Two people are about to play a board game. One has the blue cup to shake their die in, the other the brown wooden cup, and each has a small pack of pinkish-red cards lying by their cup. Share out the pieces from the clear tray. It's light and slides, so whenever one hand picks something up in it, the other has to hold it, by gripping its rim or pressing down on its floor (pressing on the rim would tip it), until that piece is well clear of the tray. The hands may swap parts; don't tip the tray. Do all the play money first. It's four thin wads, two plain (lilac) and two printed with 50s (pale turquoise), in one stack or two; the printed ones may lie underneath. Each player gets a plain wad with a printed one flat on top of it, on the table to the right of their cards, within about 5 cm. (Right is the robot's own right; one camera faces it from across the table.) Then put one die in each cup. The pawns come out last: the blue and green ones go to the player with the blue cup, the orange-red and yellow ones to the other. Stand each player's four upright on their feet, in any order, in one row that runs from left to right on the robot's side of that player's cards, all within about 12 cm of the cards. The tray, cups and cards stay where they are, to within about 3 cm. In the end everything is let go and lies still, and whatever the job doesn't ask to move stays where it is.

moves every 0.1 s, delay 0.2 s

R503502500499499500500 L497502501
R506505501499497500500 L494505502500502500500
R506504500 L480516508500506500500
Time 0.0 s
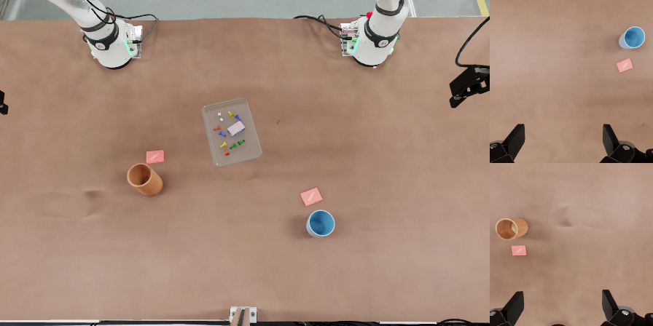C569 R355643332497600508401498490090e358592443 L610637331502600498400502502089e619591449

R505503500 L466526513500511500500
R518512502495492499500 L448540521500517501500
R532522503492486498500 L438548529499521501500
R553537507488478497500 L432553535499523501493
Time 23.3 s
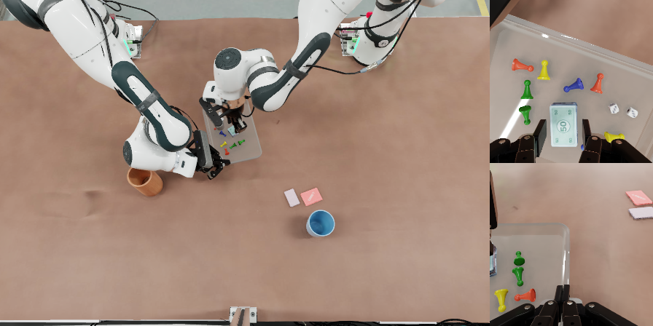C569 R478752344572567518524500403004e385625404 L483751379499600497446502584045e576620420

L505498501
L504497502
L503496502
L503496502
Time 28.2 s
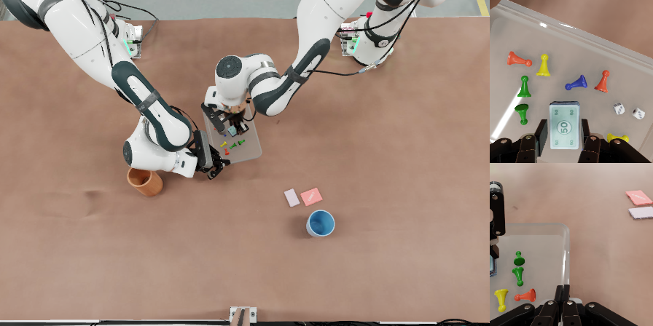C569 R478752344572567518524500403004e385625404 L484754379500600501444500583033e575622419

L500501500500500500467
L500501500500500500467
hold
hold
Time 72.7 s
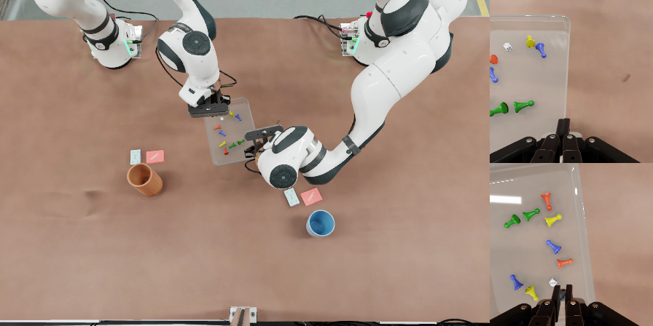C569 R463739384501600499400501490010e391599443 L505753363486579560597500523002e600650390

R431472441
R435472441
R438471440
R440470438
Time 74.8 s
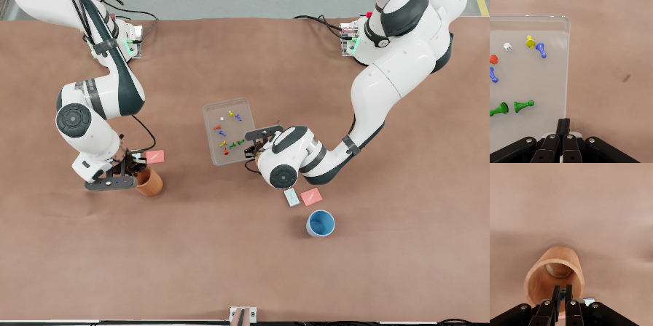C569 R406723324498600500401498490010e378602426 L505753363486579560597500523002e600650390

R507499502501501497491
R507499502501501497491
R507499502501501497491
R507499502
R507499502
R505499501
R504499501
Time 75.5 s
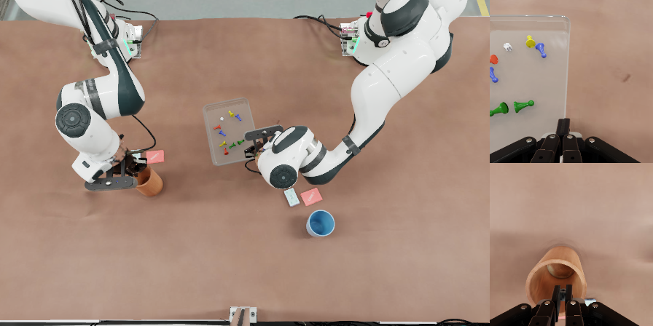C569 R407723324499600500400499490010e378602426 L505753363486579560597500523002e600650390

R502499500
hold
hold
hold
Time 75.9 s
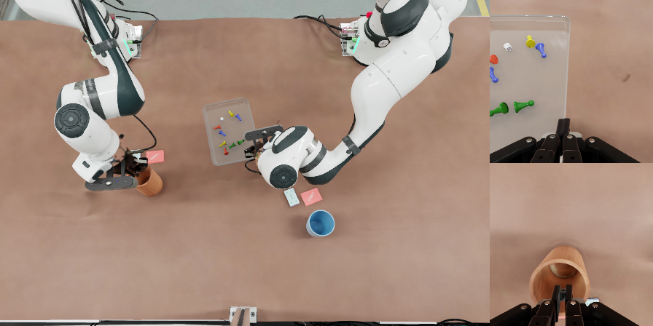C569 R408723324500600500400500490010e378602426 L505753363486579560597500523002e600650390

R503505500
R504510500
R504518499
R504523498
R503521497
R502519498
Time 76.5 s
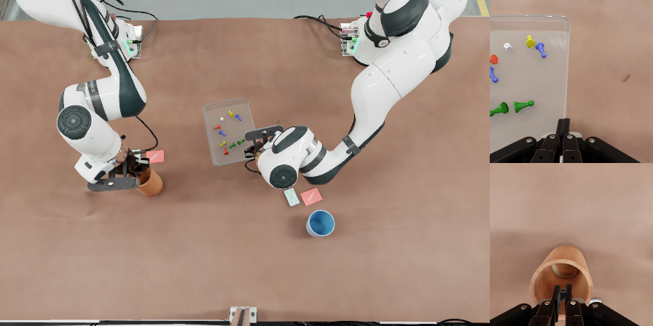C569 R409726325500600501400501490010e379603425 L505753363486579560597500523002e600650390

R501516498
R501513498
R500510498
R500510499
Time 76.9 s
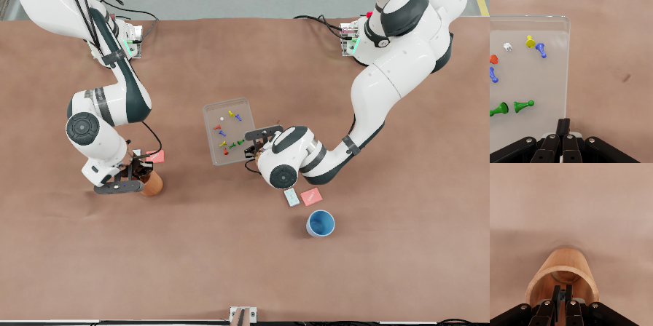C569 R409732324500600501400500490010e381605423 L505753363486579560597500523002e600650390

R500510499
R500509499
R500508499
R499507499
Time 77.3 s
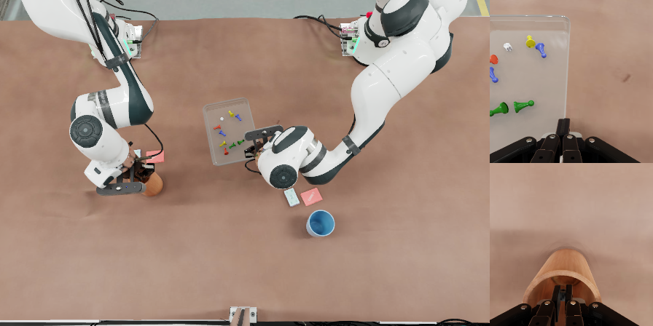C569 R410735324500600501400500490010e382606422 L505753363486579560597500523002e600650390

R499504499499500500514
R499502499499500500508
R499501500499500500508
hold
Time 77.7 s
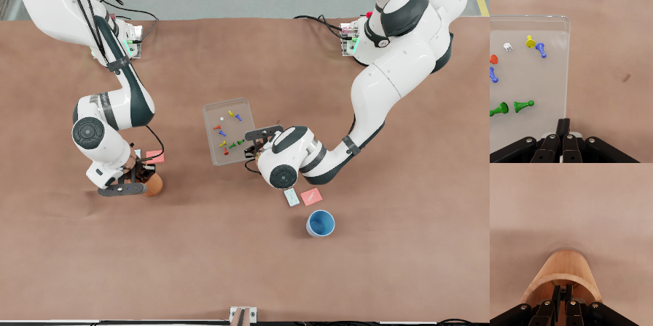C569 R409736324500600501400500490018e382607421 L505753363486579560597500523002e600650390

hold
hold
hold
hold
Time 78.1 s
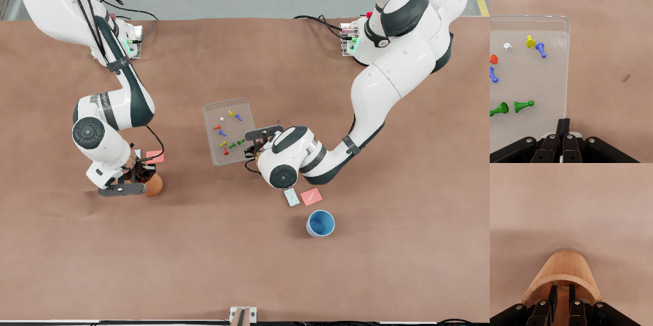C569 R410736324500600500400500490018e382607421 L505753363486579560597500523002e600650390

R499501501
R498501501
R498501501
R498501501
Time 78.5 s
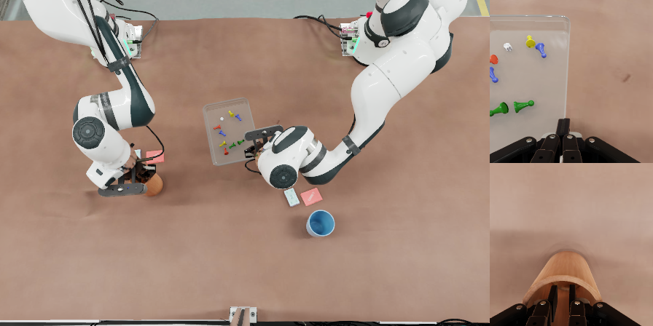C569 R410736324500600500400500490018e382607421 L505753363486579560597500523002e600650390

R499500501
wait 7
R499494501 L500500500499500500523
R499488501 L500500500499500500523
R499476501 L500495500499500500522
R500464501 L499489500499500500510
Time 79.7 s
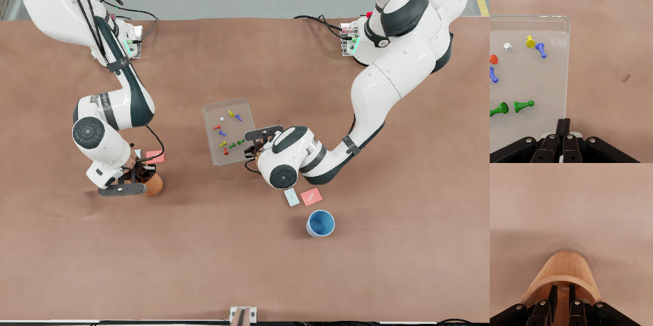C569 R410736324500600500400500490018e382606421 L505753363486579560597500523009e600650390

R507457505504505500500 L499477500
R514454509507511500500 L498466500
R535466515515524500500 L493459506496497499500
R554480519520535499500 L488456512493494498500
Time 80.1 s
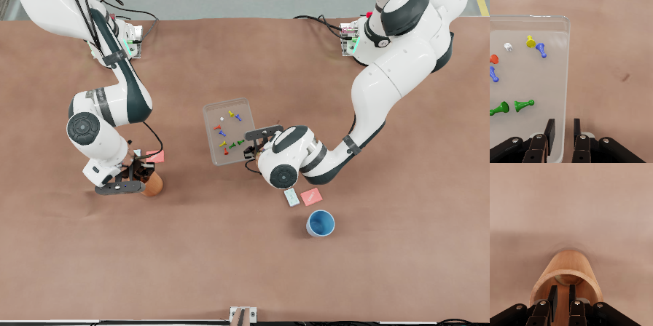C569 R411730324501600501400501492018e381605423 L505752362486579560597500523025e600648391

R576499523526545495507 L476464525486486496500
R588515521529551492507 L466473535480479494500
R592526519530553487512 L459485546475474490500
R592530518529554484506 L458493553473471486500
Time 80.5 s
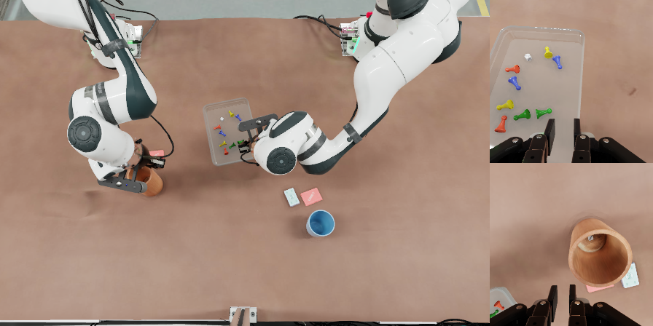C569 R426722332510598518404504527021e382606422 L498742364482584552595500532025e600639394

R590529518527554479506 L457500551471470482500
R588524519524554476500 L455503546470470480500
R578524518518549476500 L457505537472473482500
R567525521515544478500 L457508529475476484500
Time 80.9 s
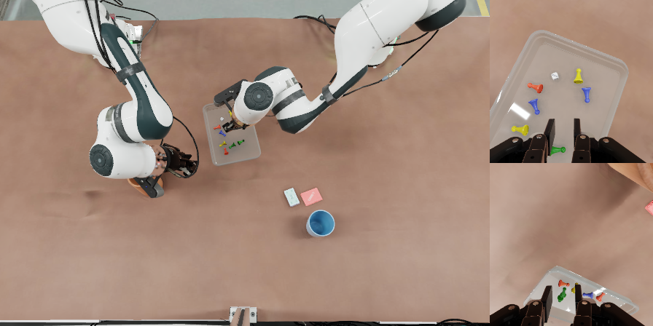C569 R455732339543585531434506575030e388614415 L484742380484595526580498560025e592624406

R545524518511531485500 L468511515482484490500
R528521513506520490500 L477515502488490494500
R514515504503510494500 L487516491493495497500
R507511498501505496500 L491516486496498499500
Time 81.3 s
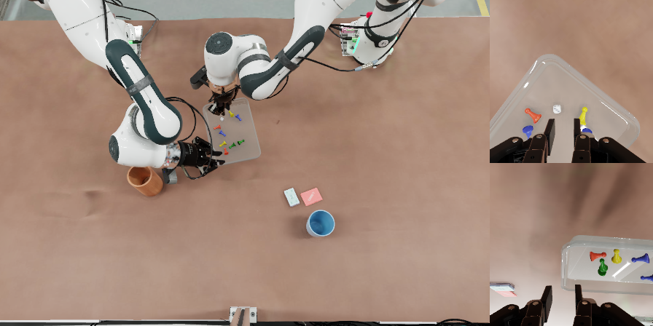C569 R474741345570569517473504596030e389617413 L473745393497600502563500577025e576620421

R504506496500503497500 L492514487
R505503496500502497500 L489510491
R506501497 L487505495
R507499498 L486502496497501501500
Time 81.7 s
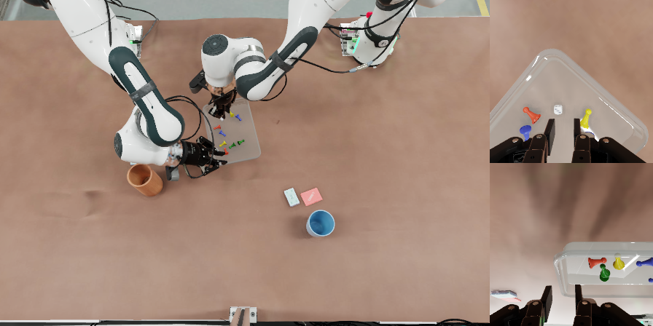C569 R475745346572567514479502598030e390618412 L474749391500600500560501580025e573622421

R507499498 L486500496497501501500
R507498497 L486500497497501501500
R507498497 L487501497497502501500
R507498497 L487501497497502501500
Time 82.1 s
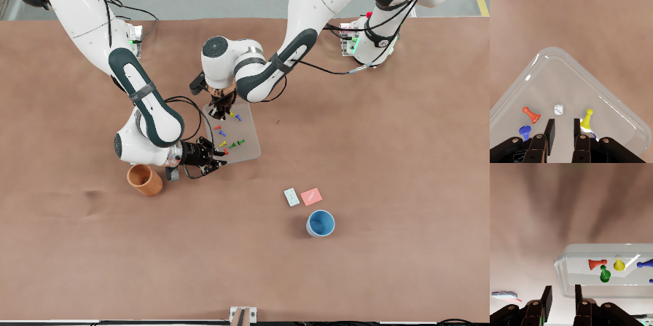C569 R475745345573567514479502598030e390618412 L474750391500600499560501580025e573623421

R507498497 L487501497497502501500
R507498497 L487501498497502501500
R506499498 L487501498497502501500
R505500498 L488501499
R504500498 L489501500
R503500498 L490501499
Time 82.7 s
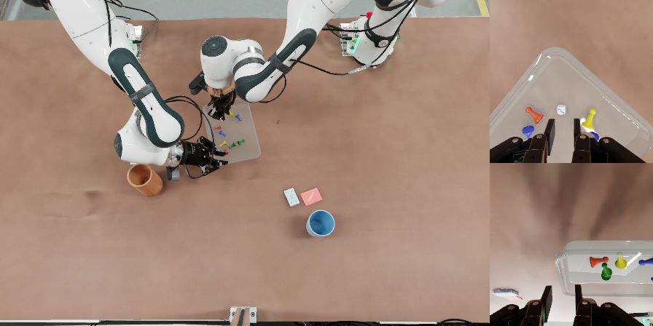C569 R476745345574566514480503598030e390618412 L473750390500600498560502580025e572623421

R502500497 L491501500
R502500498 L493501501
R502500498 L496500501
R502500498
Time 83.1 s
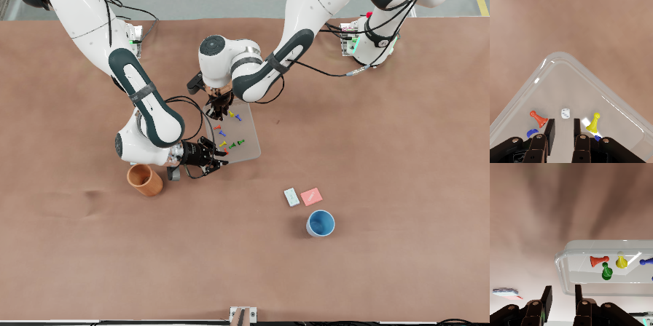C569 R477745345574566514480503598030e390619412 L471750390499600497561503579025e572624421

R502500498
R502500498 L502499500
R502501498 L502499500
L502499500
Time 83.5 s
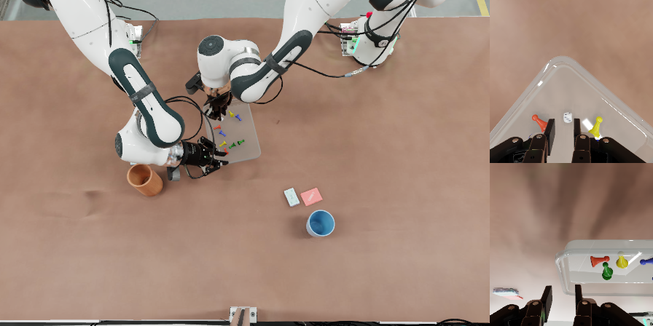C569 R477745345574566513480503598030e390619412 L470751390499600497561503579025e571625421

L502499500
L502499500
L502499500
L502499500
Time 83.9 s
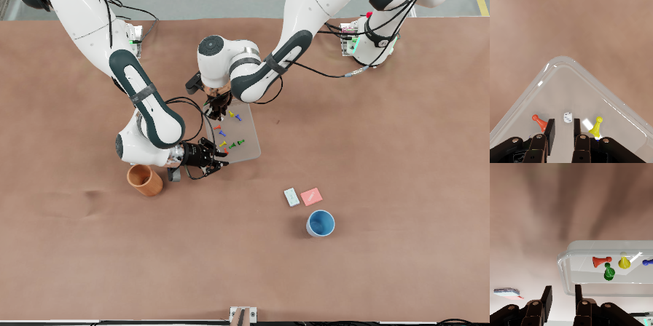C569 R477745345574566513480503598030e390619411 L470750390499600497561503579025e571625421

L502499500
R500503501 L502499501500498500500
R500508502501499501500 L502499501500497500500
R500513502 L501499502500496500500
R500517501 L501499502501496500500
R500518501502499502500 L501499502
